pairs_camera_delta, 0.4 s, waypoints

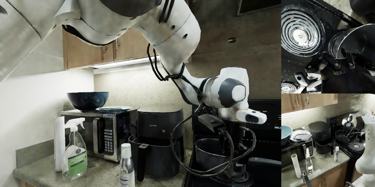R 331 258 495, 4 100 7, 5 -7 100, 58. Camera 391, -3 -100 0

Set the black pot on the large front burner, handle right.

position x=+2 y=-2 z=+1 rotation rx=+0.1 ry=-0.3 rz=+0.0 grip=-1
